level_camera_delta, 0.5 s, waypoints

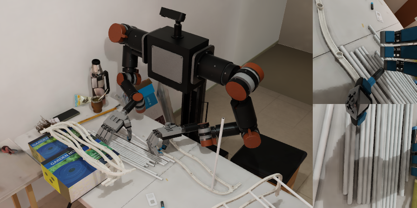R -222 1347 1573, 13 98 17, 94 -17 29, 140, tips -101 -34 149, -163 -199 128, -134 -218 126, -104 -235 124. L 22 1314 1455, -1 95 -31, -66 -24 -71, 36, tips -100 62 138, -103 122 138, -68 122 129, -39 133 121. Camera 1380, 0 56 83, 100 0 0

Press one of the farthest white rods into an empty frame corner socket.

R539499470500490500502t500499500i501501501m501501501r500501500 L538498374502483501499t500501500i500500500m500501500r500501500
